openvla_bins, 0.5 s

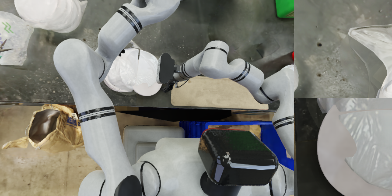R 80 -73 735, -29 10 95, 12 -98 14, 62. L -142 -180 617, -49 12 86, 63 74 25, 1. Camera 723, 10 -13 -99

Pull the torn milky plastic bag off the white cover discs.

128 128 129 128 128 128 255 140 126 108 131 104 132 0
